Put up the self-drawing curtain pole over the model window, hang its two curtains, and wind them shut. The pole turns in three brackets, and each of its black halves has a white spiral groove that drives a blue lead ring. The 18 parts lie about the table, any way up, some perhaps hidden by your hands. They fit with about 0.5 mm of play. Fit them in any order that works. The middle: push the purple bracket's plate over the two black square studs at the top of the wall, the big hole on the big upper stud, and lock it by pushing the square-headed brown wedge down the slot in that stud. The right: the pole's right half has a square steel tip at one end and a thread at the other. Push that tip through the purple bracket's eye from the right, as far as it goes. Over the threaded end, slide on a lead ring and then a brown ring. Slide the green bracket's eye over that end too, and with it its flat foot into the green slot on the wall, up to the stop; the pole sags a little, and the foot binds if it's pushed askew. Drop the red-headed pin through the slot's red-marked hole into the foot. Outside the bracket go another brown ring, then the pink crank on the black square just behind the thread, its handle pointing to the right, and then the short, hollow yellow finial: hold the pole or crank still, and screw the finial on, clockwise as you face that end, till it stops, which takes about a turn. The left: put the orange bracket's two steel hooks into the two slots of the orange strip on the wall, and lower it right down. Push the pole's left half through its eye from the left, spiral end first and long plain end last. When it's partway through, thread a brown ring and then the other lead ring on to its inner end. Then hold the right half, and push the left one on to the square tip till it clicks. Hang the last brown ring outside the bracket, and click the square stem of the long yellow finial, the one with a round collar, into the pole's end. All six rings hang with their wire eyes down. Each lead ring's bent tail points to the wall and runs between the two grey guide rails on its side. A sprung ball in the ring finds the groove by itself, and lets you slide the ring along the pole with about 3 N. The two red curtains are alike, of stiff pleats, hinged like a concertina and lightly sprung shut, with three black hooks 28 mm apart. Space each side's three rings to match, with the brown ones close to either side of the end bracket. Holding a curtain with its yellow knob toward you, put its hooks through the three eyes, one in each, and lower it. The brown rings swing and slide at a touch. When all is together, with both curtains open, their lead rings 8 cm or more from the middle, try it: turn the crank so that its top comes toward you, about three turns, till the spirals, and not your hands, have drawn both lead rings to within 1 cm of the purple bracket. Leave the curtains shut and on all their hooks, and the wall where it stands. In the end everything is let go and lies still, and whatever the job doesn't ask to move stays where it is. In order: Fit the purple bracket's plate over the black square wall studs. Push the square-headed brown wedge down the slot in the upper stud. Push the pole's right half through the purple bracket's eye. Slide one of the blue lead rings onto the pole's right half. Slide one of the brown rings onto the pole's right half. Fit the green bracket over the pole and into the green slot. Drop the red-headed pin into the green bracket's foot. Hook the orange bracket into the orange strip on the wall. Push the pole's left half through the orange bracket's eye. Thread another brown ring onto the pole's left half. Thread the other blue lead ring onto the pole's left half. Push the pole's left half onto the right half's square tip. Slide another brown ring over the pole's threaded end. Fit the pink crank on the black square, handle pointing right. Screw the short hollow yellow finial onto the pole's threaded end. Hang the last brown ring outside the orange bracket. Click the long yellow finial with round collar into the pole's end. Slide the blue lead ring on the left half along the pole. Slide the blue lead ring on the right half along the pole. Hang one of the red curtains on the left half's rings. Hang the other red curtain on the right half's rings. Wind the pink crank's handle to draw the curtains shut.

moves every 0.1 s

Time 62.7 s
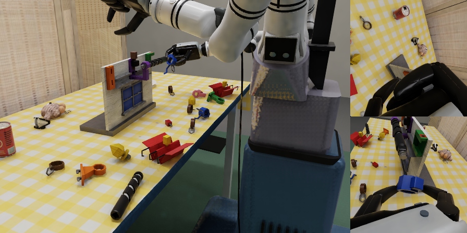C521 R498550551445541427417481552034e622517545 L464508432444573539454433558029e529473346

R497493495516493507490
R497493495517493507490
R497493495517493507490
R497493494516493507490
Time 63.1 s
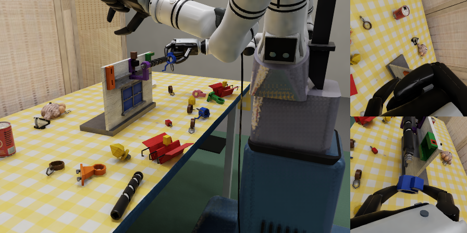C521 R497548549448554433415462536034e620518544 L464508432444573539454433558029e529473346

R497493494516493507490
R498493493517493507490
R497495493511495505490
R496497492505497503490
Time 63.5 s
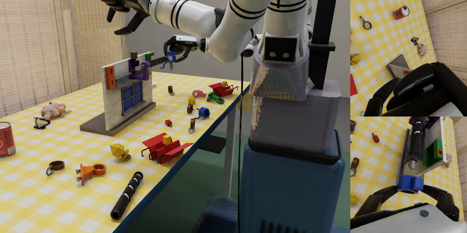C521 R496546546449562440416450520034e618519544 L464508432444573539454433558029e529473346

R496498493503498502490
R497497493503499502490
R497498493504499502490
R497498495
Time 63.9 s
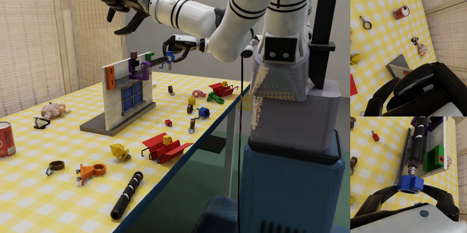C521 R495546544449564442416448516034e618520543 L464508432444573539454433558029e529473346

R498499498
R499499499
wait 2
R497499497501501503490
R496499494502501506490
